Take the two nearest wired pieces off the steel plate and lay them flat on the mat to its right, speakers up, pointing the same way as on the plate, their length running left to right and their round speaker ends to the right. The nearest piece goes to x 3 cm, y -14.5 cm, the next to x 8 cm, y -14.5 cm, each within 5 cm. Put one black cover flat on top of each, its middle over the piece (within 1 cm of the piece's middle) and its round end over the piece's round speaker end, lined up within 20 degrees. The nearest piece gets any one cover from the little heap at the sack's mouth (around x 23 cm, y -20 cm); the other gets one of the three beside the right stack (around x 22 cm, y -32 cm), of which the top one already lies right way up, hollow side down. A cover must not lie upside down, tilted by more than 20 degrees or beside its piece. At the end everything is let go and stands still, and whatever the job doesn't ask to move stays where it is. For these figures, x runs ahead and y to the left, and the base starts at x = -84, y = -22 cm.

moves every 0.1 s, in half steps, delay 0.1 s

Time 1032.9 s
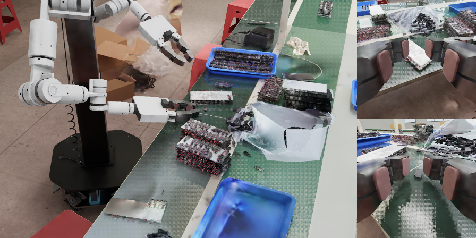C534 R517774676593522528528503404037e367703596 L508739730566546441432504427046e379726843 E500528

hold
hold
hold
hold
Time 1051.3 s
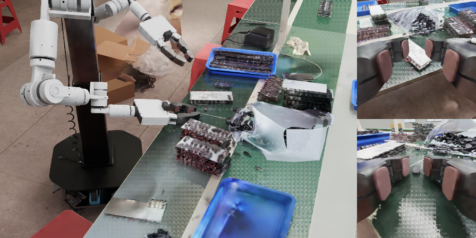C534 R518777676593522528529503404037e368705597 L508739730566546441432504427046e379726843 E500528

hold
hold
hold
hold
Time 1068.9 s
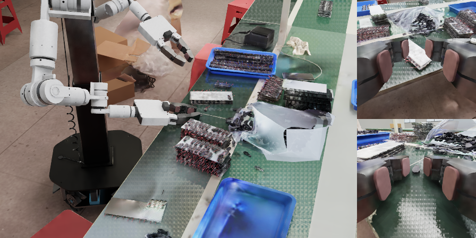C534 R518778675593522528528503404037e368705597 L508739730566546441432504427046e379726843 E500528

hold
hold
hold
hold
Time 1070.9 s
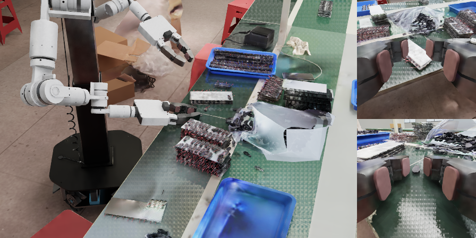C534 R518778675593522528528503404037e368705597 L508739730566546441432504427048e379726843 E500528

hold
hold
hold
hold
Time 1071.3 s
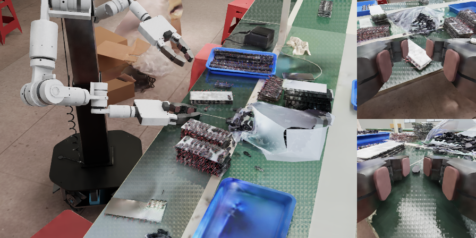C534 R518778675593522528528503404037e368705597 L508739730566546441432504427048e379726843 E500528

hold
hold
hold
hold
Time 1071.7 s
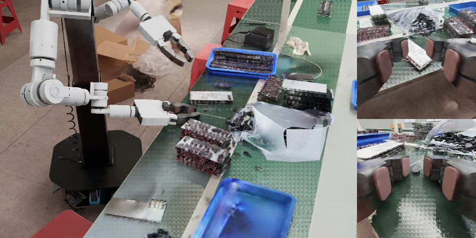C534 R518778675593522528528503404037e368705597 L508739730566546441432504427047e379726843 E500528

hold
hold
hold
hold
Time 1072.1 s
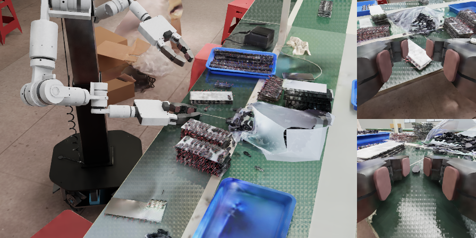C534 R518778675593522528528503404037e368705597 L508739730566546441432504427047e379726843 E500528

hold
hold
hold
hold
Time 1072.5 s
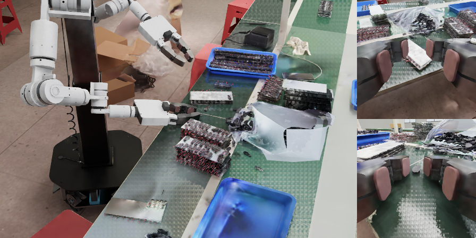C534 R518778675593522528528503404037e368705597 L508739730566546441432504427047e379726843 E500528

hold
hold
hold
hold
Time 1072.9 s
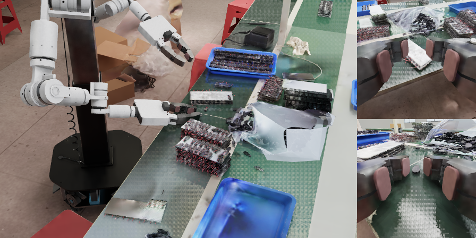C534 R518778675593522528528503404037e368705597 L508739730566546441432504427047e379726843 E500528

hold
hold
hold
hold
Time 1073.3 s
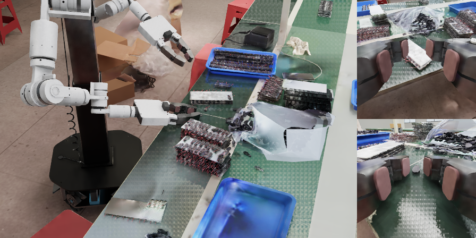C534 R518778675593522528528503404037e368705597 L508739730566546441432504427046e379726843 E500528

hold
hold
hold
hold
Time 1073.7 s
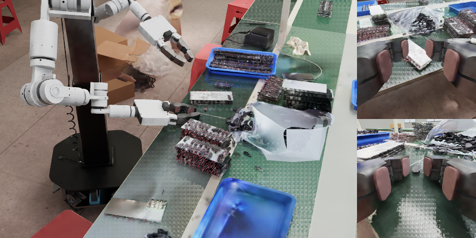C534 R518778675593522528528503404037e368705597 L508739730566546441432504427046e379726843 E500528

hold
hold
hold
hold
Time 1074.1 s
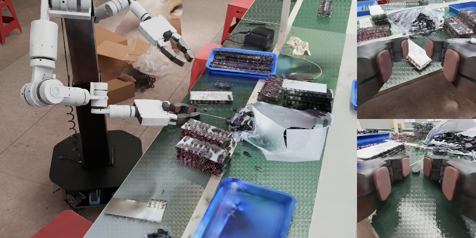C534 R518778675593522528528503404037e368705597 L508739730566546441432504427046e379726843 E500528

hold
hold
hold
hold
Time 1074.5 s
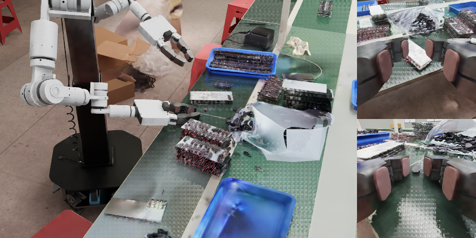C534 R518778675593522528528503404037e368705597 L508739730566546441432504427047e379726843 E500528

hold
hold
hold
hold
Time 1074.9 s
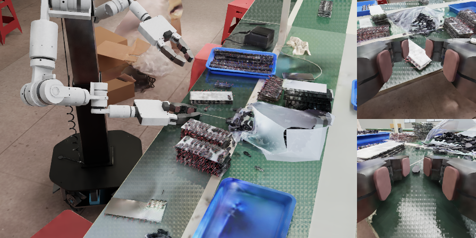C534 R518778675593522528528503404037e368705597 L508739730566546441432504427045e379726843 E500528

hold
hold
hold
hold
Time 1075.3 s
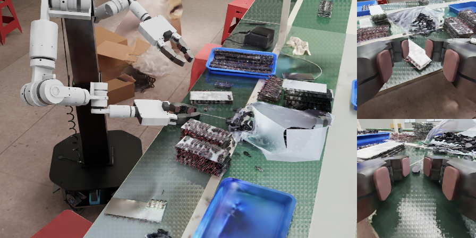C534 R518778675593522528528503404037e368705597 L508739730566546441432504427045e379726843 E500528

hold
hold
hold
hold
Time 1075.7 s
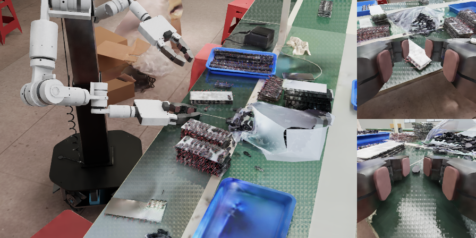C534 R518778675593522528528503404037e368705597 L508739730566546441432504427045e379726843 E500528

hold
hold
hold
hold
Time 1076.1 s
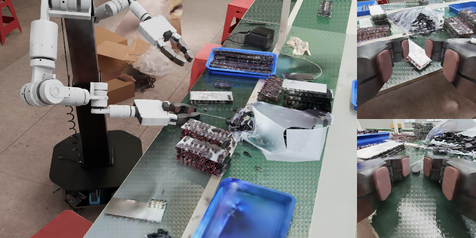C534 R518778675593522528528503404037e368705597 L508739730566546441432504427045e379726843 E500528

hold
hold
hold
hold
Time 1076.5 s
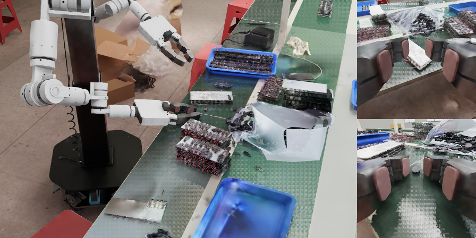C534 R518778675593522528528503404037e368705597 L508739730566546441432504427046e379726843 E500528

hold
hold
hold
hold
